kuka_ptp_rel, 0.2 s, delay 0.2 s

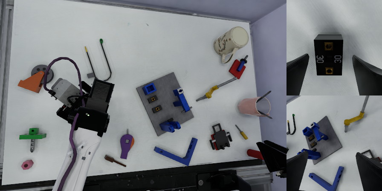R joints -33 33 53 -51 -40 12, 198 -297 267, 91 18 -38, -3 -86 -50, 82. L joints -16 99 66 -46 -28 -67, 333 266 51, 31 41 -86, 81 -59 1, 76. Camera 297 199 700, 12 -23 -97, -2 -97 23

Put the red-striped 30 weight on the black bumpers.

L: PTP_REL {A1 -0.15, A2 -0.44, A3 -0.40, A4 0.06, A5 -0.26, A6 -0.69}
L: GRIP(35.1)
